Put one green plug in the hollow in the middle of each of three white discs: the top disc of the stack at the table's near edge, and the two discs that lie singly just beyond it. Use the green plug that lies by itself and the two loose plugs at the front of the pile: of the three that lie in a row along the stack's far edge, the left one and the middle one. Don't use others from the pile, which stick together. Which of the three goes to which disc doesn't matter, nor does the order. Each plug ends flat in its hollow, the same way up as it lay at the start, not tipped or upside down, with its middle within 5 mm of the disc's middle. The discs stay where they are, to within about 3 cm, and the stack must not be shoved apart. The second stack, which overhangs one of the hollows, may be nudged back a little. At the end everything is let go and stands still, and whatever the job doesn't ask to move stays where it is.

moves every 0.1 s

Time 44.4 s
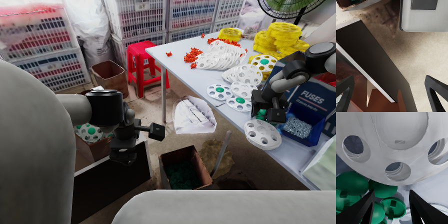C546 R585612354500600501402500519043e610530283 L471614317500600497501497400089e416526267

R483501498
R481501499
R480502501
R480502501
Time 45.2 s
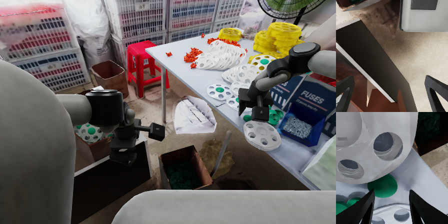C546 R573612356500600501402500520043e607531285 L471614317500600497501497400089e416526267

R487497499
R493492498
R497494498
R498496499
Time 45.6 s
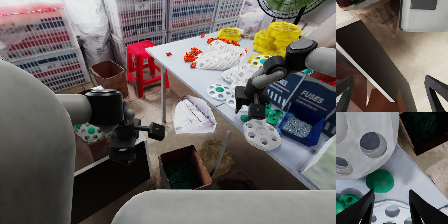C546 R571610356499600501402499519043e607530286 L471614317500600497501497400089e416526267

R499500497
R499501497
R499501497
R499501497
R499500498
hold
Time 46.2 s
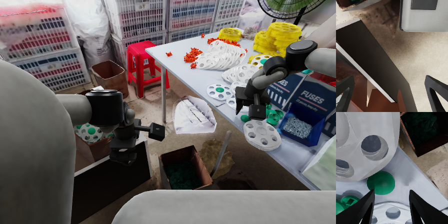C546 R571610355500600500402500519043e607530286 L471614317500600497501497400089e416526267

hold
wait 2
R502500498500495500500
R504500496500490500500
R507502496500486500500
